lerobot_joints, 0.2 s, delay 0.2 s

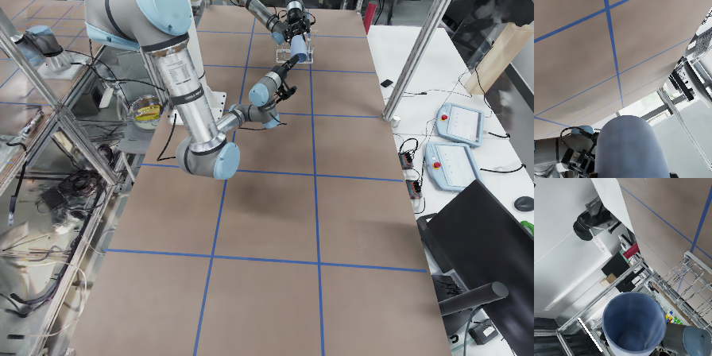R joints 27 -58 83 11 87 146, 462 10 292, 41 91 -8, -61 21 -76, 88. L joints -49 -117 -80 -199 -124 -177, 493 148 308, 11 -95 -28, 88 -4 46, 60. Camera 416 -1134 1018, -3 57 -82, 100 6 0
{"right_j1.pos": 27.3, "right_j2.pos": -58.0, "right_j3.pos": 82.8, "right_j4.pos": 10.7, "right_j5.pos": 86.6, "right_j6.pos": 146.4, "right_grip.pos": 100, "left_j1.pos": -48.5, "left_j2.pos": -117.2, "left_j3.pos": -80.0, "left_j4.pos": -199.1, "left_j5.pos": -123.9, "left_j6.pos": -177.2, "left_grip.pos": 69}

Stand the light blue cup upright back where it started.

{"right_j1.pos": 26.4, "right_j2.pos": -52.8, "right_j3.pos": 79.6, "right_j4.pos": 7.6, "right_j5.pos": 84.2, "right_j6.pos": 147.1, "right_grip.pos": 100, "left_j1.pos": -48.5, "left_j2.pos": -117.2, "left_j3.pos": -80.0, "left_j4.pos": -199.1, "left_j5.pos": -123.9, "left_j6.pos": -177.2, "left_grip.pos": 23}
